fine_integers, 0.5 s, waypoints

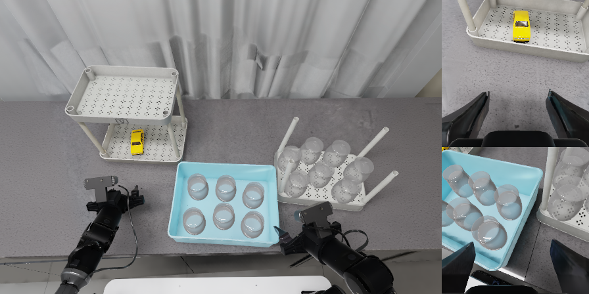R 178 -198 171, 63 30 -72, 34 -93 -9, 87. L 315 288 84, 76 5 -65, 10 -99 4, 68. Camera 1 -8 852, 52 -1 -85, -2 -100 0
17820,-19830,17070,-26924,-4270,-10617,8689,31513,28834,8368,-28402,-1737,-13139,6766

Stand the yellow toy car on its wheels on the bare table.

17530,-12247,19721,-25478,-10583,-8851,8574,41031,28587,10693,-27305,-1977,-13848,6778
